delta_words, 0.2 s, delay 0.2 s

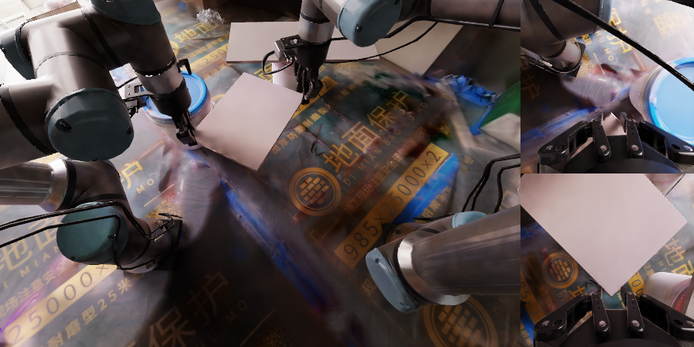R 115 454 471, 1 100 0, -27 1 96, 41. L -195 450 330, -2 100 -1, -27 0 96, 41. Camera 651, -2 90 43, 100 2 0

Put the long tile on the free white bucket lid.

R left 15 up 25 near 2 cw 3 close 1 L left 15 up 25 away 18 tipaway 1 cw 3 tipright 1 close 1
